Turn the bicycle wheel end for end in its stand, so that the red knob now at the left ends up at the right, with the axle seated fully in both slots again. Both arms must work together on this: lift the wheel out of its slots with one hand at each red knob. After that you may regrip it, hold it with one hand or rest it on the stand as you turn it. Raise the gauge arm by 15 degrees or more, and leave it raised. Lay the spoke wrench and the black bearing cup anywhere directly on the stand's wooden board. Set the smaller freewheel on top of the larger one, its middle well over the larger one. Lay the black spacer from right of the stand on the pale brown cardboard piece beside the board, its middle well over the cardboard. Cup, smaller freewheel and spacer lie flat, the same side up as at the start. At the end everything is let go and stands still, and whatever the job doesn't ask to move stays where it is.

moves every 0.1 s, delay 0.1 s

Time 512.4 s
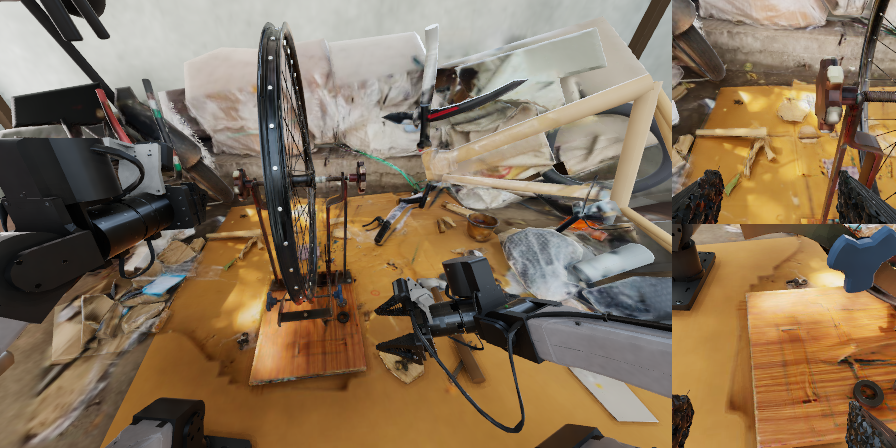C531 R514602318407536511511499599075 L428539348493520598600500507057

hold
hold
hold
hold
hold
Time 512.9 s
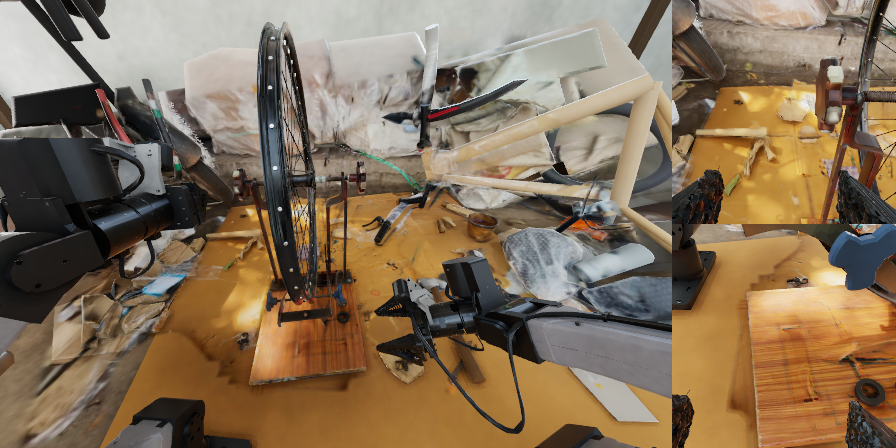C531 R514603318407536511511500599075 L428539348493520598600500507057

hold
hold
hold
hold
hold
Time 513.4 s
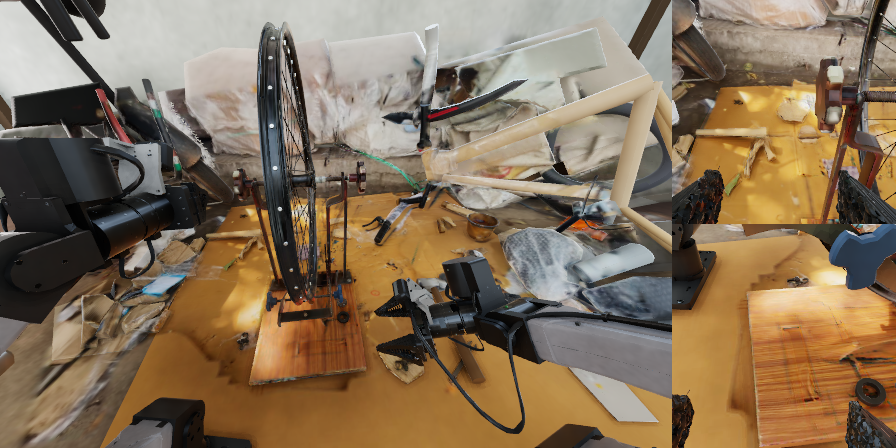C531 R514603318407536511511500599075 L428539348493520598600500507057

hold
hold
hold
hold
hold
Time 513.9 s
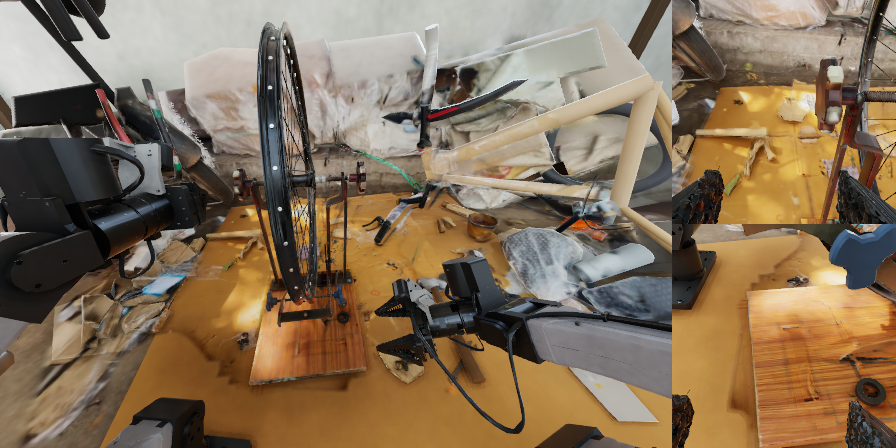C531 R514603318407536511511500599075 L428539348493520598600500507057

done
